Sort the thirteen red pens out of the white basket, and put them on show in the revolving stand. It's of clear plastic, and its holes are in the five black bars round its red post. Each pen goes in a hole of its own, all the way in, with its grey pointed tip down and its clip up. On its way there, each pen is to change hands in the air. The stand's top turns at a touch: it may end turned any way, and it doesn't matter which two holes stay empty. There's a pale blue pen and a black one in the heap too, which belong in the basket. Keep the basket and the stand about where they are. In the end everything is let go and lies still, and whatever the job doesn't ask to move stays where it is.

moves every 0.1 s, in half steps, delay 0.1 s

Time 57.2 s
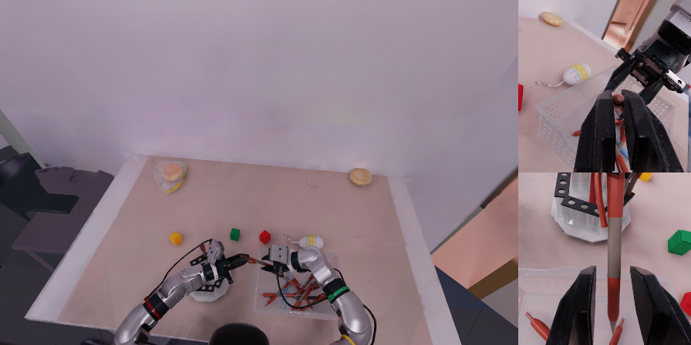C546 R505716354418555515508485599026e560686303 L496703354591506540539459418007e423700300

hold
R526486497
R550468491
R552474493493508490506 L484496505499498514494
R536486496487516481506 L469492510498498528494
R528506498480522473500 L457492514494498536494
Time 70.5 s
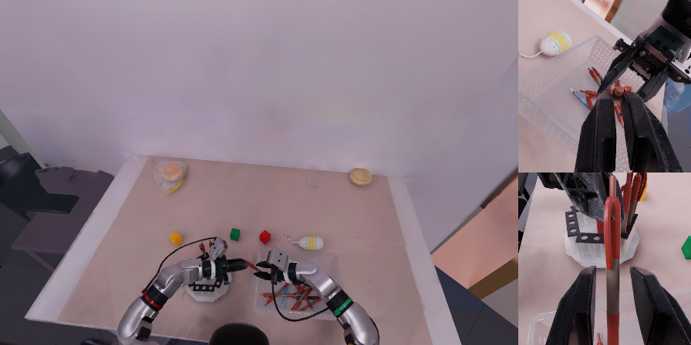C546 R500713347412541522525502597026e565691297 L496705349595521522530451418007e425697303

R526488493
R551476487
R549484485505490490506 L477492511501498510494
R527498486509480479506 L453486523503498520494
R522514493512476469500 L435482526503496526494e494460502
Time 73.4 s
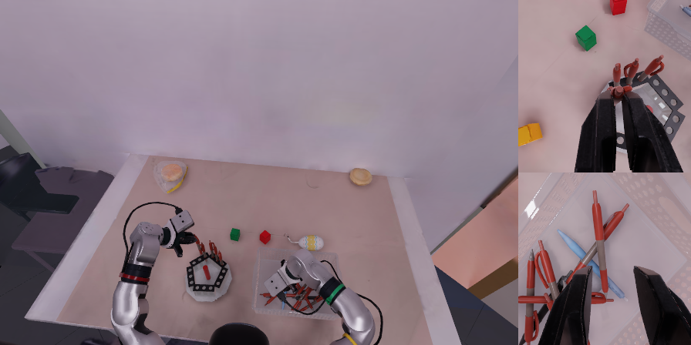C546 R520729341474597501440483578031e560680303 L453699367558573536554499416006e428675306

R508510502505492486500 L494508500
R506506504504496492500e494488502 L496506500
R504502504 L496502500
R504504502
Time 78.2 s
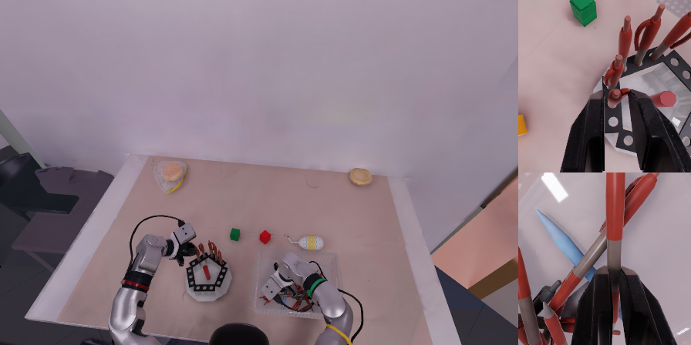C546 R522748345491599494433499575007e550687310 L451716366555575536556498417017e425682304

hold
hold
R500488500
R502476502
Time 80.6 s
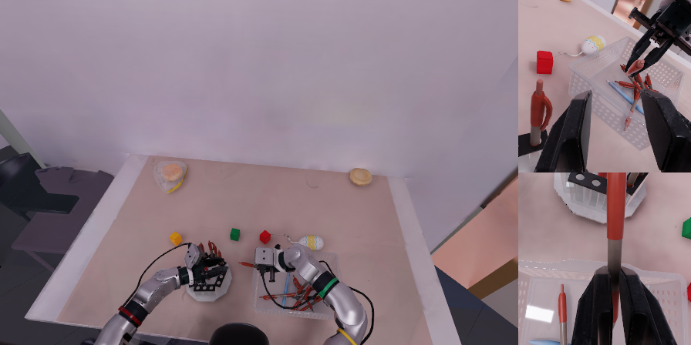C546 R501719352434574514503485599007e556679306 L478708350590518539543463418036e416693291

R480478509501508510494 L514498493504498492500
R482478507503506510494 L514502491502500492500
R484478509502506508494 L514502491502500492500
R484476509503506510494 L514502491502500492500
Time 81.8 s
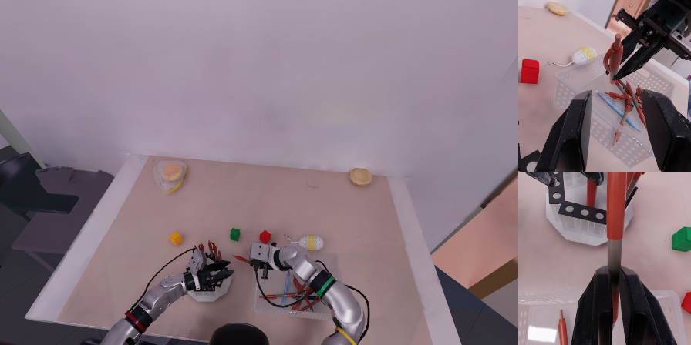C546 R496715353430569518512486598007e554679307 L482709348591510540540460417036e417698290

hold
hold
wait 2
L511490509500500500494
L521478519498500502494
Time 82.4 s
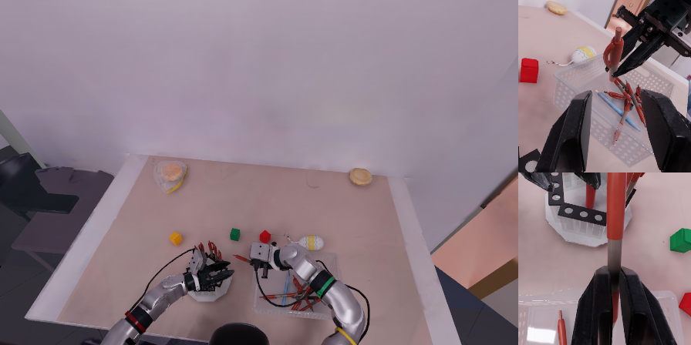C546 R496714353430568519512486598007e554679307 L483708348591510540540460417035e417698291

L527472524
L528478526494502504500
L523484521492502502495
L515490519494500500495
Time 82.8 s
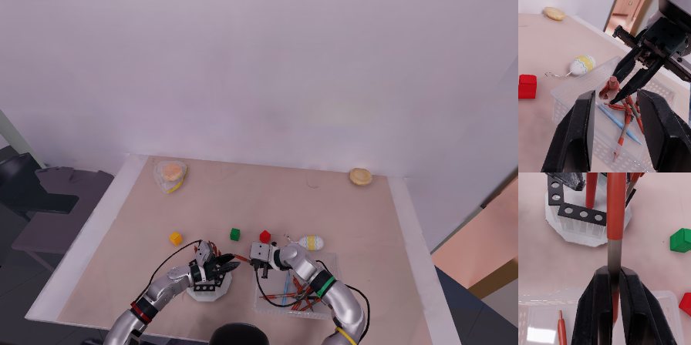C546 R496714353430568519512485598007e554679307 L488703352592511539540463416030e419697295

L507498510494498500492
L504500504496500500494
hold
hold
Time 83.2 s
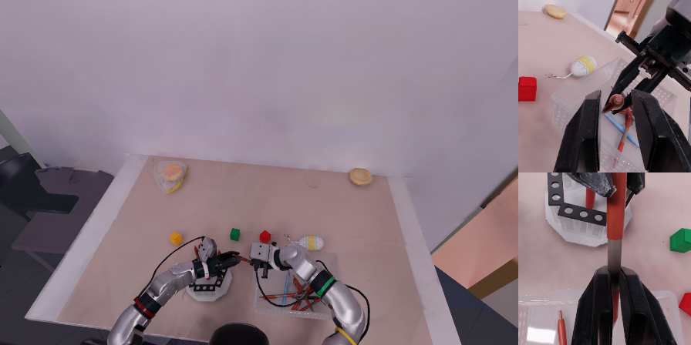C546 R496714353430568519512485598007e554679307 L489702354591512539540461417022e421697298

hold
hold
L500498500500500498479
L500500500500500498479
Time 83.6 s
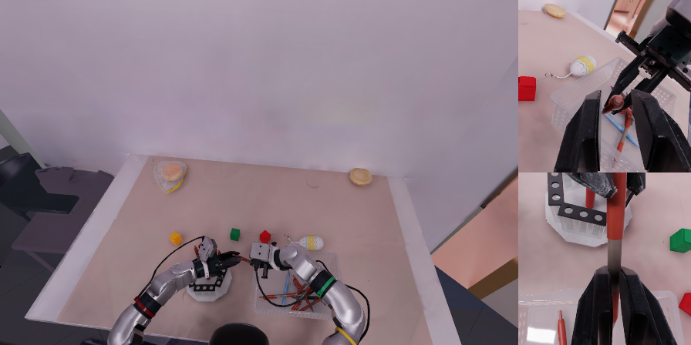C546 R496714353430568519512485598007e554679307 L489702354591513538540461417015e421697298

L500498500500500498492
L500498500500500498494
L500500500500500500494
L500500500500500500494
R500500500500500500520
R500500500500500500520
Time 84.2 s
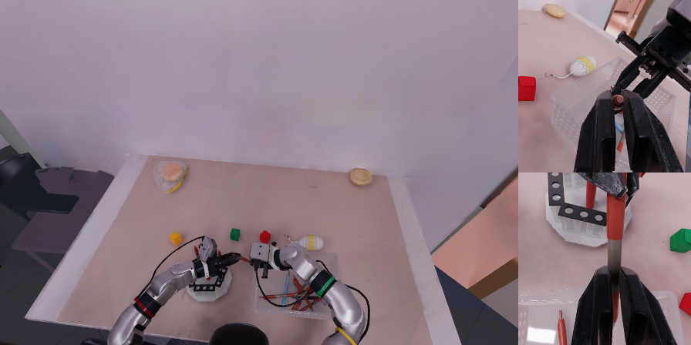C546 R496714353430568519512486598009e554679307 L489702354592512538540460417007e421697298

R500500500500500500514
hold
hold
hold
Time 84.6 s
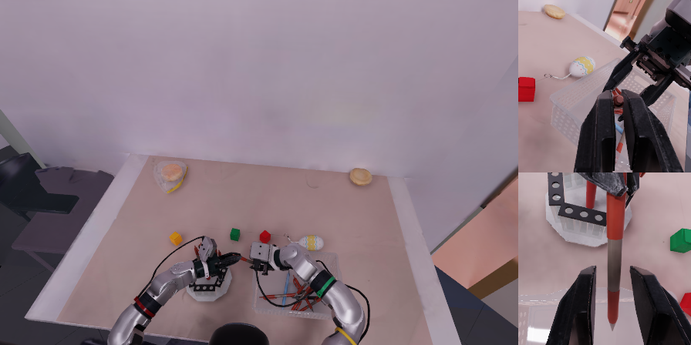C546 R496714353430568519512486598026e555678306 L489702354592512538540460417007e421697298

hold
R522480495
R543460488
R551470481495500488506 L490494503501502516494
R545494475491498476506 L478490503502504530494
R541516476486498467500 L468488504500504540494
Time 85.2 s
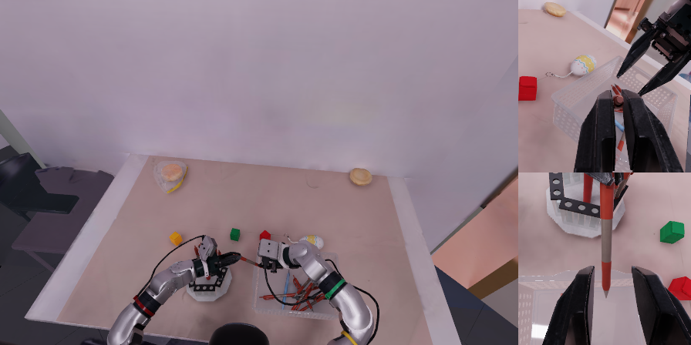C546 R503708352431570519512485598030e558675303 L488701354591516538541463417007e421695299

R547528479486502463500 L464496504499504544494
R545536481486502463500 L462498506499502544494
R543542480486502463500 L460502506499502544494
R543550480486502463500 L458506508499502544494
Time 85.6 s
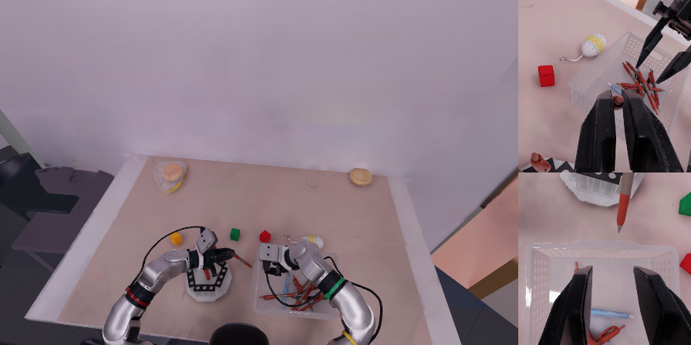C546 R509711348446583513508489599031e557671303 L484697354586537534545476414007e422685301

R539554478486502463500 L458508508497502546494
R539562480486502463500 L461514510497502544494
R537560482488502467500 L466518508496502538494
R531550486490502472500 L472520508498500530494
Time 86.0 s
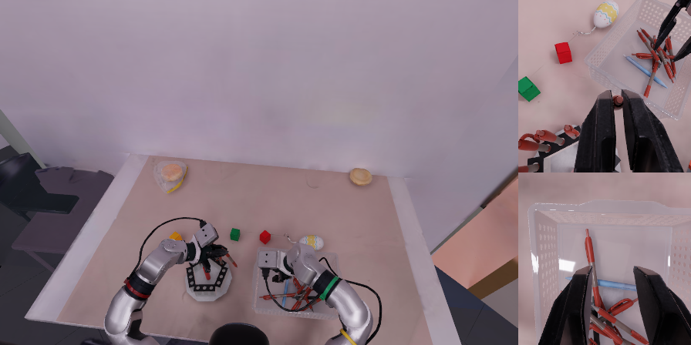C546 R515719344464593506506495600031e555670304 L478696355575558532546488412007e424678303

R527542488493502478500 L480516507497498524494
R524538491495502482500 L486514507499500520494
R522534493495502484500 L488512507499500516494
R520532493495502486500 L488510505501500514494
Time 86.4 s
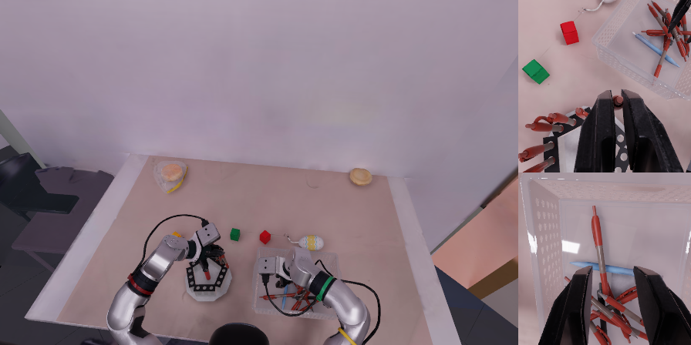C546 R518725342475597503506498600031e554671305 L476698355567568530546494412007e426676304

R518528493495502488500 L492508504501500510494
R518526495495502490500 L494506504501500510494
R516526495495502490500 L494504504501500510494
R516526495495502490500 L494504504501500510494
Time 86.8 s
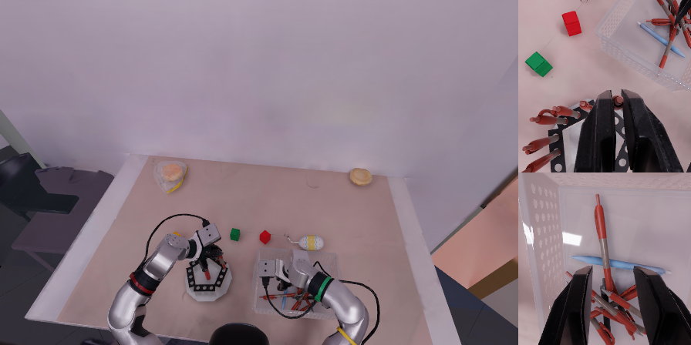C546 R520728341479598501506500600031e554671305 L475699355563572530546496411007e427675305

R516522495498502492500 L494506504500500508494
R514518495498502494500 L496504504
R510514497 L496500504
R510510499 L498498504
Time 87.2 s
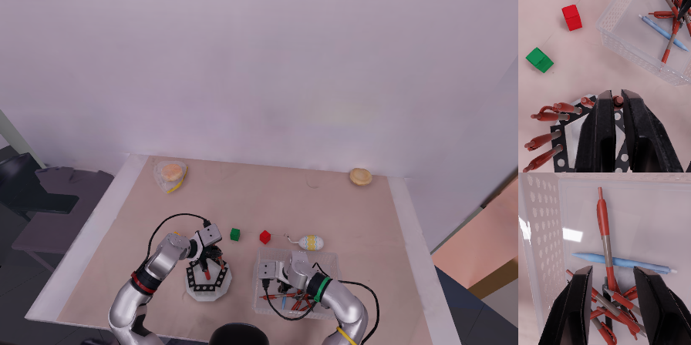C546 R521730340482598501505500600031e554672305 L474700355561574529546497411007e427674305

R510510499 L498498504
R510510499 L498500504
R510510499
R508508500
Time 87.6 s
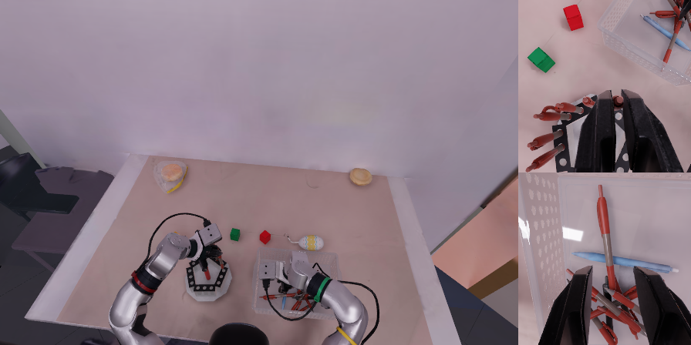C546 R521730340482598500506501600031e554672305 L474700356560574530546498411007e427674305

R504504500
hold
hold
hold
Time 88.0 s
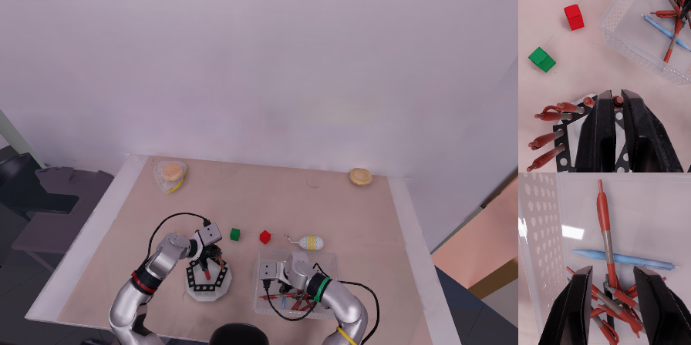C546 R522731340483599500507501600031e554673306 L474700356560574530546498411007e428674305

hold
R504530500500490502491 L502504500
R508556500502484504491 L506510500
R508562500502480506495 L508512500
R506542504504484504500 L508510500
R498534504504490502500 L508506498
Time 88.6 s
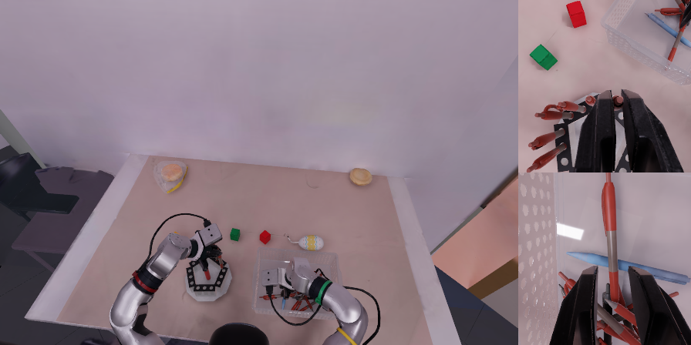C546 R523740339482598498499502600023e555678306 L474702357559575530547499412007e428675306

R494530502 L506508498
R492528500 L504510498
R494522502 L504508498
R496516502 L504504498
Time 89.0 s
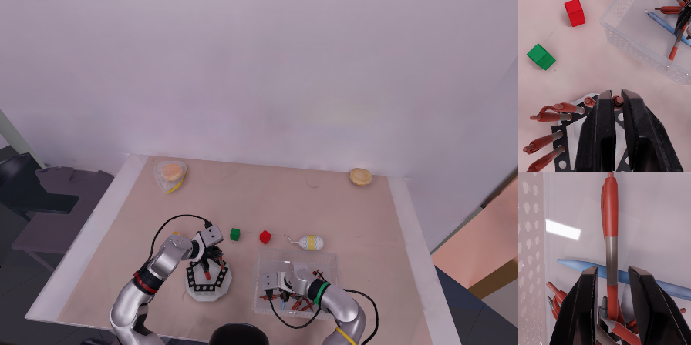C546 R523746340481598499496500600023e555681307 L474703357559575530547499412007e428676306

R496512500 L504504498
R496512500 L502508498
R494514498 L502510498
R496510500 L502506498
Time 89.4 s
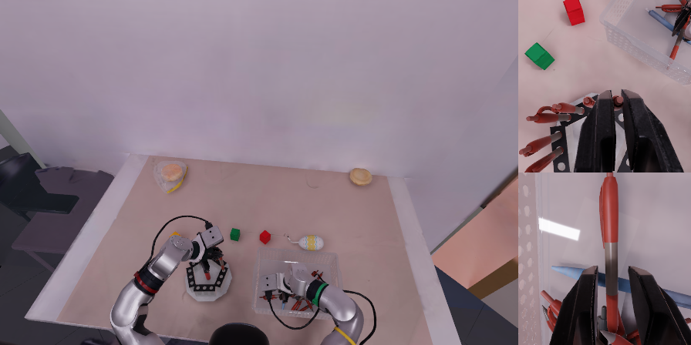C546 R522749340481598499496500600023e554683307 L474705357559575530547499412007e427677306

R498504500 L500506500
L500508502
L500504500
hold
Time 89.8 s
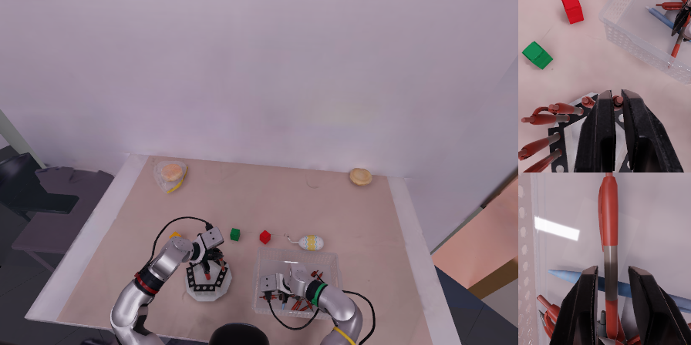C546 R522750340481598499496500600023e554683307 L474707357560575530546498411007e427677306

hold
hold
R498500498500500502477 L502522500498500502494
R498500498500500502477 L506542502
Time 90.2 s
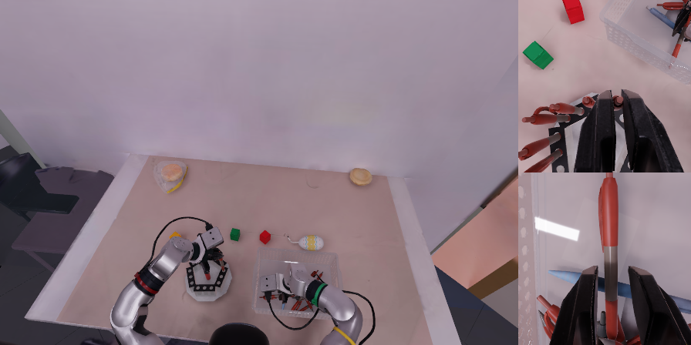C546 R522750340481598499496500600016e554683307 L474707357559575530546499411007e427678306

R498500498498500500491 L506546502
R500498500498500500493 L504540500
R500498500500500500494 L504520500500500502514
R498500500500500500494 L504506500500500500511
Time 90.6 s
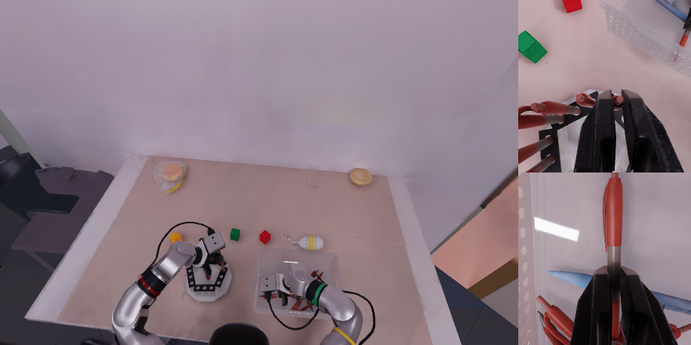C546 R522750340481598499496500600008e554683307 L475715357558576529547498412008e427681306

L502502500500500500507
hold
hold
hold
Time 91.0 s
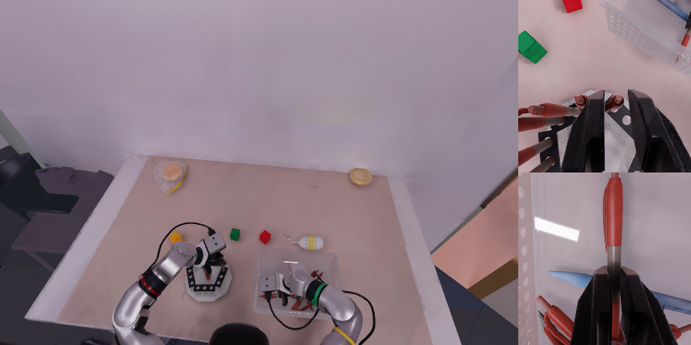C546 R522750340481598499496500600008e554683307 L475715357558576530547499412017e427681306

R500486500
R502474500
R502448500 L481468489
R504428500 L463436480
R500430496501502518493 L480442473499500490500
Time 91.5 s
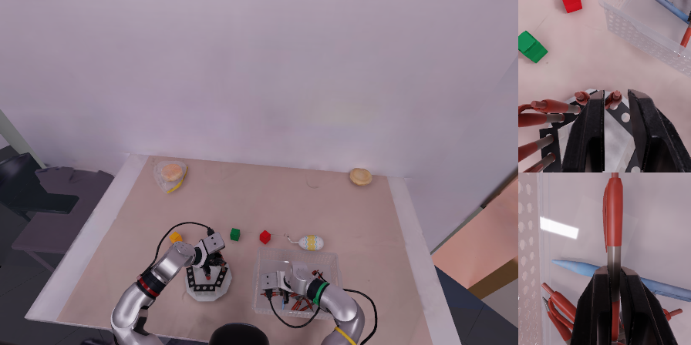C546 R523744340482598500495499600008e555680306 L473712356558575530547499412017e426681305

R496444492504504532493 L509468473499500478500
R486454497506504544493 L527482474498502468519
R476456503507502546493 L529480480502502464519
R469456516509504546493 L529480484502500464511
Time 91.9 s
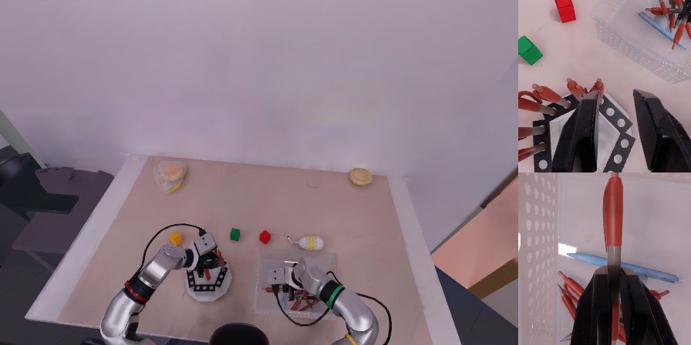C546 R523735340466594503499497600008e561677301 L473707352567568529547491412029e422679301

R467454524509506546493 L527482486502500464500
R462456530509506546493 L525484487502500464500
R458454534511508547493 L523488489504500466500
R452452535511508547493 L526488491504500466500
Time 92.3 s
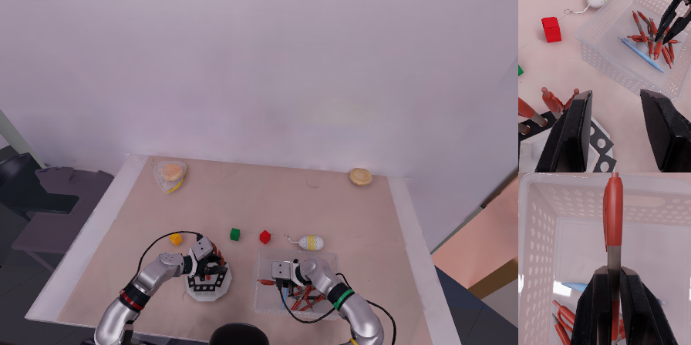C546 R518729343443582507504494600008e563679299 L476707349579554529545481413035e419683297

R446450533511508547493 L526488491504500464500
R442450529509508546493 L524490491504498466500
R445452523508508540493 L522492491504498470500
R455456517506508534493 L520490493503500476500
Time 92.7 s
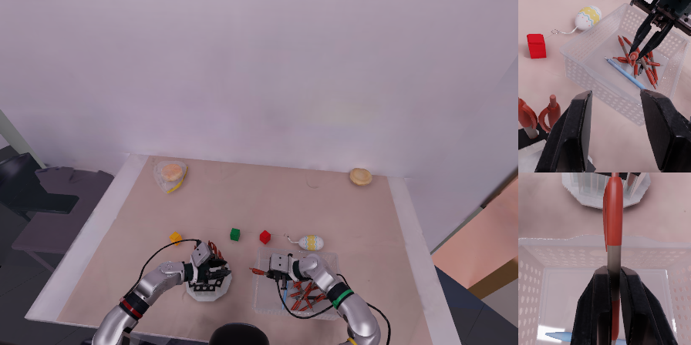C546 R508723348425565514510491599008e563683300 L480708347588538530542472414035e417687294

R463464510505506526493 L516490495503500480500
R468468504503504522493 L514492495501500484500
R472472502503504518493e500516500 L512496495501500488500
R476476499503502516493e502516500 L512494497501500490500e500520498
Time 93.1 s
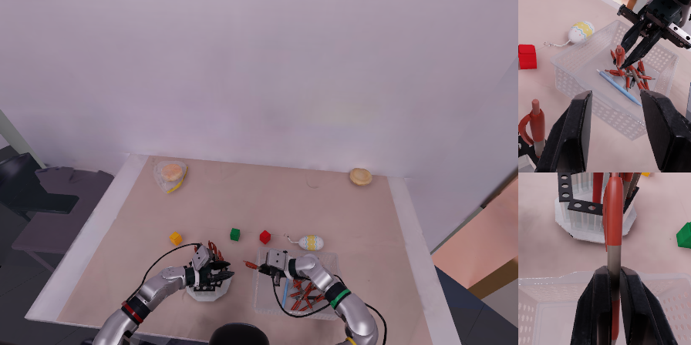C546 R503718350418554519516490598008e562684301 L483708346591528531539468414035e417690293

R480478501503502514493 L510496495502500492500e500520498
R484478503505502510493 L506496498502500494500
R484482501503502510493 L504496498504500496500
R482482499503502512493 L506498498502500494500
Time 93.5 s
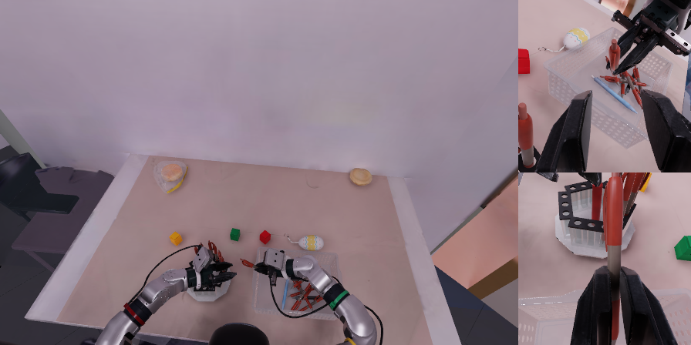C546 R499716350415549520518490598008e562686301 L484708345592523531538465414035e417693293

R486484499501500510493 L506498498
R490486499500500508493 L504498498
R494488500
R496488502
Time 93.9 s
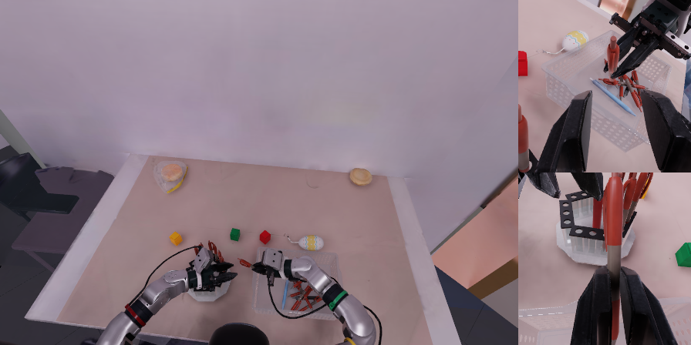C546 R498715350414546521518491598008e562687301 L485708345593521531537465414035e417694293

R498490500
R498490500
R498492500
R500496500
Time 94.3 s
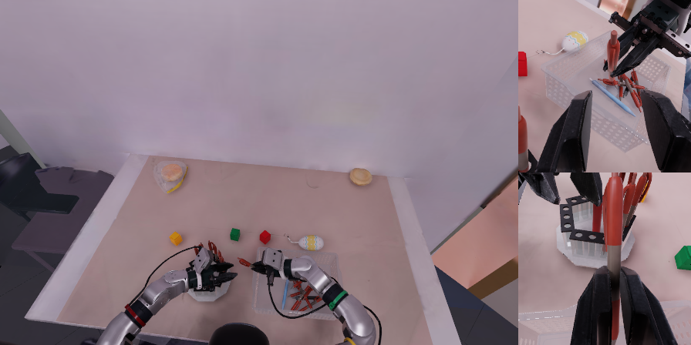C546 R497714350413545521519491598008e562687301 L485708345593521531537465414035e417694293

hold
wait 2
L519484515500502498495
L540468532498504498495
L534474530
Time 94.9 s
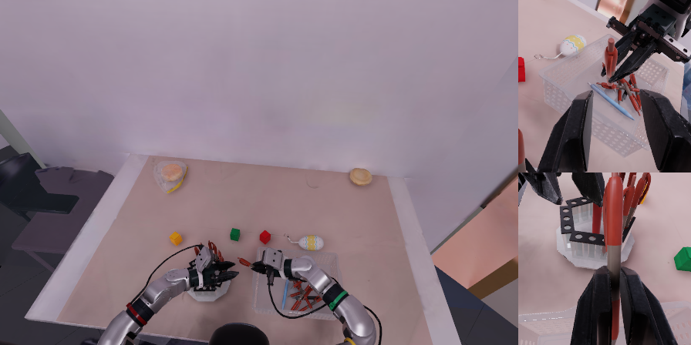C546 R497714350413544521519491598008e562687301 L488705346593519530535466413033e418694294

L517496521492498502495
L511500513492498502495
L508496508496500500491
L502498504496500500493
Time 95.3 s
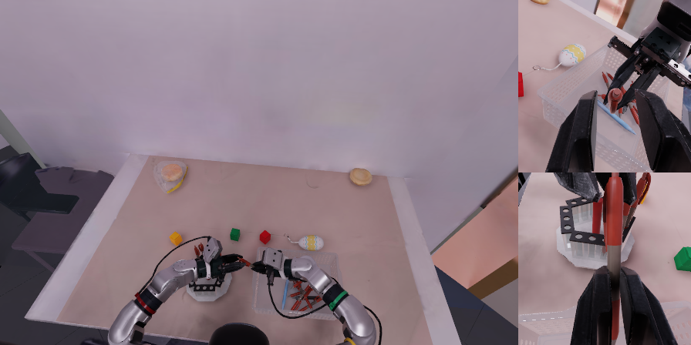C546 R497714350413544521519491598008e562687301 L492702350593520530535465413026e421694300

hold
hold
hold
hold
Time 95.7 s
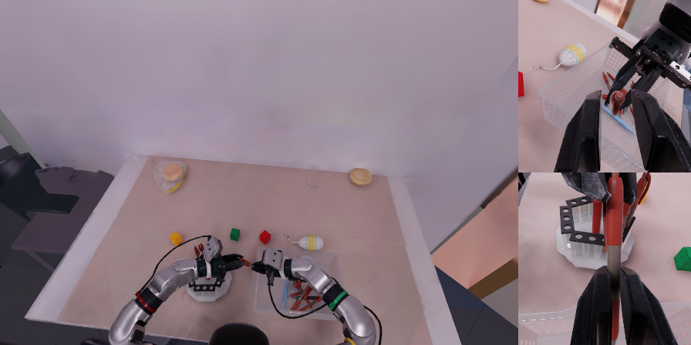C546 R497714350413544521519491598008e562687301 L492702351593520530535464413021e422694300

L502500500500500500479
L500500500500500500479
L500500500500500500492
L500500500500500500494
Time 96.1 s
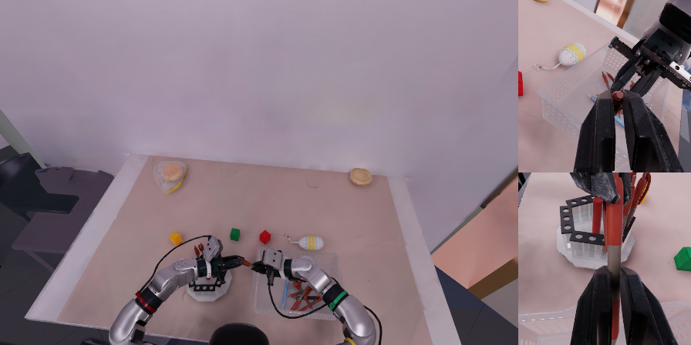C546 R497714350413544521519491598008e562687301 L492702351593521529535464414007e422694300

L500500500500500500494
L500500500500500500494
R500500500500500500519
R500500500500500500519
R500500500500500500514
hold
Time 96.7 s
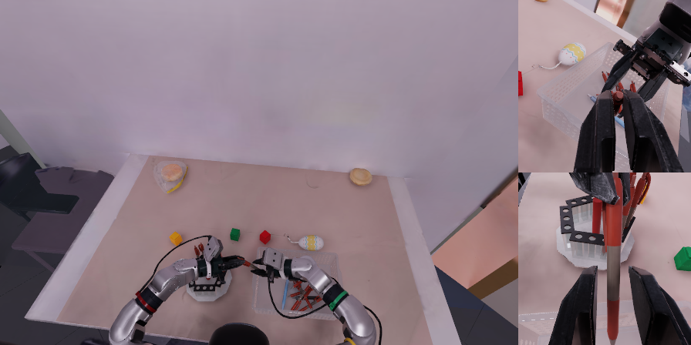C546 R497714350413544521519491598024e562687301 L492703351593521529535464414007e422694300

hold
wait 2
R526486495
R553474487
R551482485505490488506 L484490497498500508494
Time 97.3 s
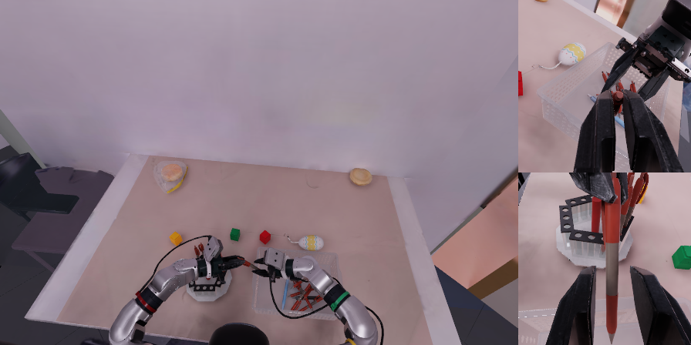C546 R500712350413544522520490598026e563686300 L492703351593521529535464414007e422693300

R531498484509480477506 L468482494497498518494
R525512489512474467500 L452478493493498524494
R533522490512476463500 L448478493491498525494
R537526490512476461500 L440478497491498523494
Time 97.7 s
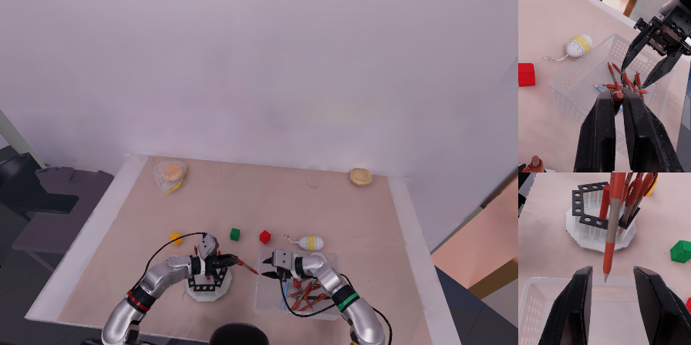C546 R506710347416553515507484598031e565683298 L486699350590531530539467414007e420688299

R537526490512476461500 L432480502491496525494
R542528492512476463500 L426486508493494526494
R542530492510476463500 L423492512494492528494
R543530490512476463500 L423498516496492528494
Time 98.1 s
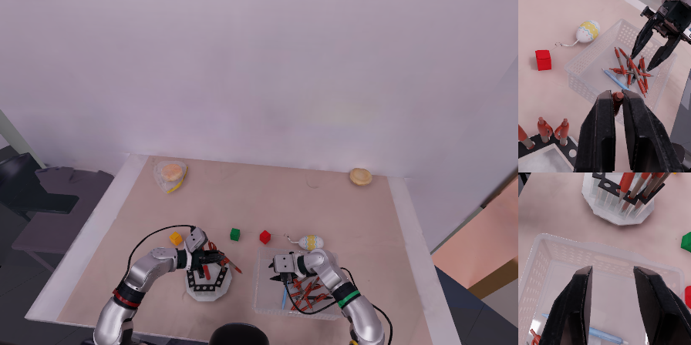C546 R512714344427568506488478597031e564681298 L476693349585543529544471415007e420680297

R545530489512476463500 L421502519496490528494
R547532487512476463500 L421510523498490528494
R551532489512476461500 L421512527498490530494
R553532489512476461500 L428518530500490530494
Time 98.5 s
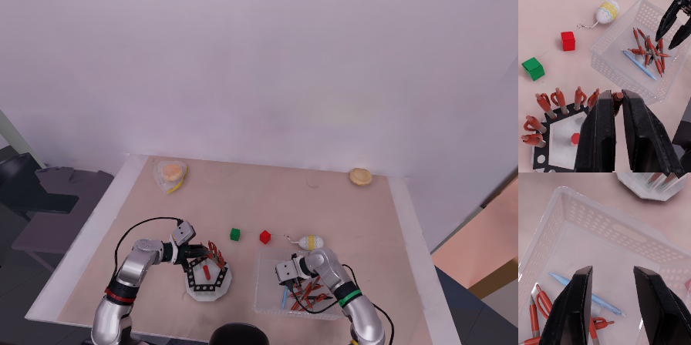C546 R519718342441581501468475592031e564680298 L464690352577555531550479416007e421676297

R553532489512476461500 L432524532500490530494
R555532487512476463500 L438534534502490528494
R557530487510474463500 L442536535502492528494
R553528487510476465500 L452540535503492526494
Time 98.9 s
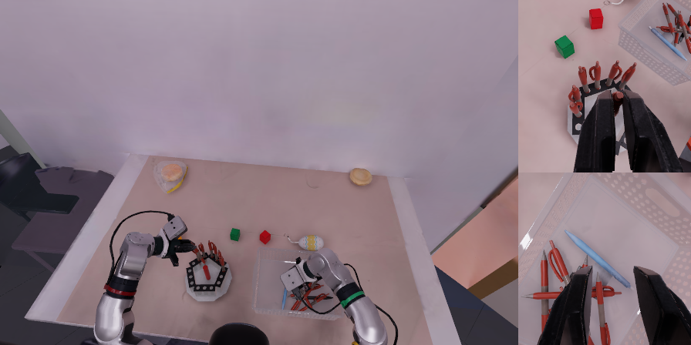C546 R527723340458591500451477584031e565679297 L454693357566566536556489418007e422674299

R547524489508480469500 L462538530503494524494
R541520490507484474500 L469534526503494520494
R530514494503488482500 L477528519501496516494
R526512495503490484500 L485520511499496510494
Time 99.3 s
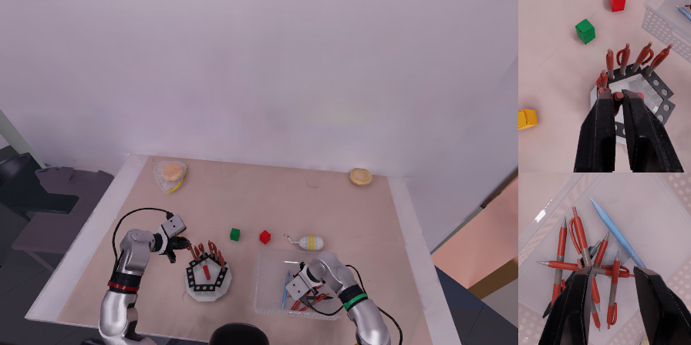C546 R534726338472596501438481576031e566679295 L449698362558572539558497419007e423675301

R526512497503492484500 L488514505498498506494
R526512497503494484500e500484496 L492510502
R524510497503494486500e500484496 L494508502
R524512495501494488500 L494510500
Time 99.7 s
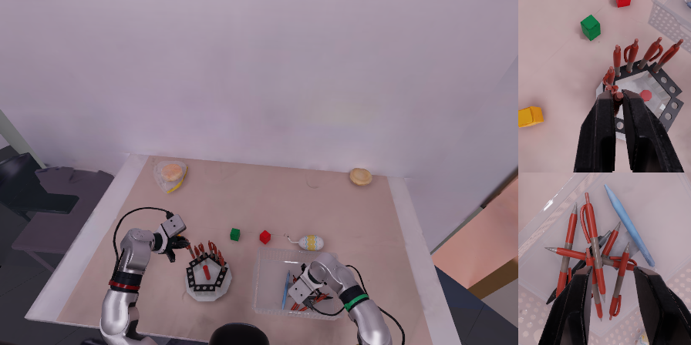C546 R537727337479598502433484572031e566678295 L448699363556573540558499419007e424675302

R524516493499494488500 L494510500
R522512495501496488500 L496506500
R516510497502498492500 L496504500
R512508499
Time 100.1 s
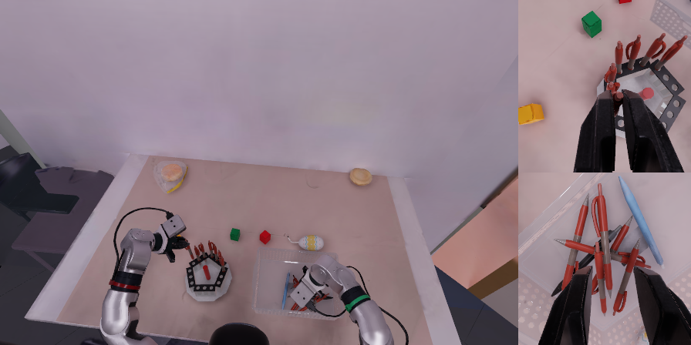C546 R540728336483599503429486569031e567676294 L447700363555574539559499419007e424675302

R508506500
R508506500
R510506499
R510506499
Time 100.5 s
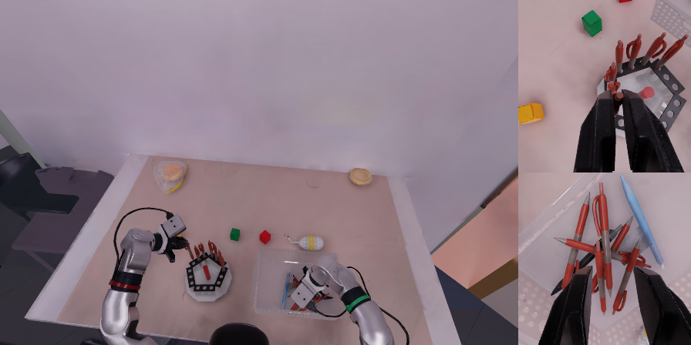C546 R540728336483599503429486569031e567676294 L447700363555574539559499419007e424675302

R508504500
R504504500
R502502500
hold
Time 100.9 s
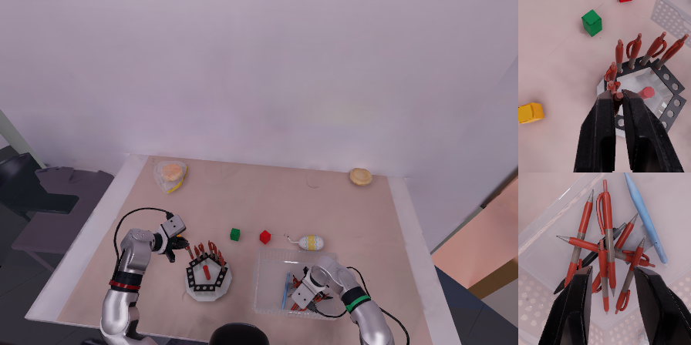C546 R541729336485599503429487569031e567677294 L447700363555574539559499419007e424675302

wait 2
R501518524498510494491 L502506498
R503538548497520490491 L502510498
R507544556497524490495 L504510496
R513542557499528488500 L506506498
